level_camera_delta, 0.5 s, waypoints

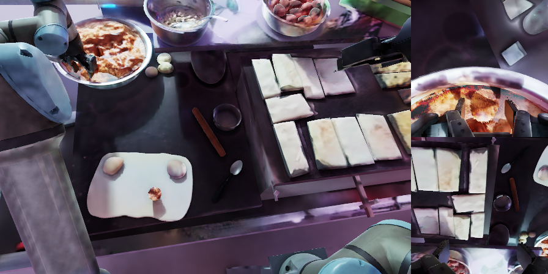R 316 343 338, -8 89 45, -98 0 -18, 88. L -383 772 640, 0 100 0, -95 0 30, 56. Camera 1056, 7 89 45, 100 -8 0

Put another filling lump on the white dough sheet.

R500500500500500500501 L500508499500500500499
